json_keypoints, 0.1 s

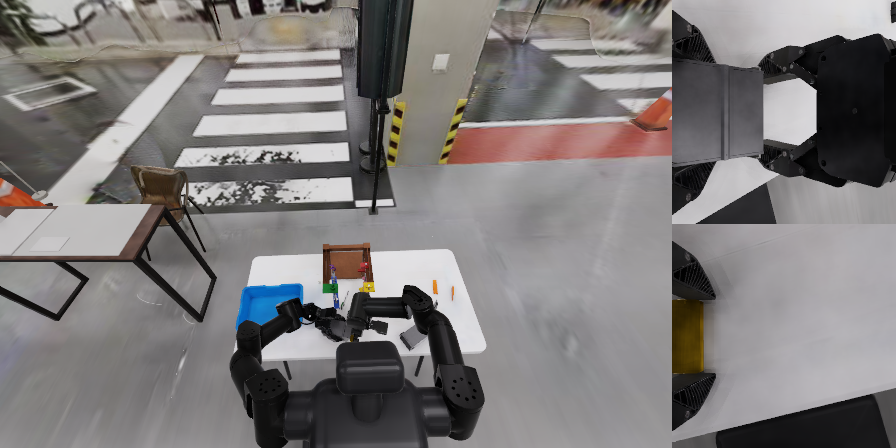R 366 -25 9, 1 0 -100, -96 26 -1, 66. L 383 42 23, -18 -69 -71, -96 27 -1, 72. Camera -84 47 1376, 65 1 -76, -2 -100 -3
{"right": {"points": [364.7, -25.3, 129.4, 407.5, -36.4, 9.9, 325.1, -13.7, 8.9]}, "left": {"points": [405.0, 124.2, 107.5, 338.9, 54.1, 22.4, 427.8, 29.6, 23.4]}}

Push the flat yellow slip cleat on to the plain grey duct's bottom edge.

{"right": {"points": [364.7, -18.9, 129.6, 388.2, -25.0, 9.9, 344.6, -13.1, 9.3]}, "left": {"points": [405.0, 124.0, 107.5, 358.5, 48.5, 22.7, 408.1, 34.8, 23.2]}}
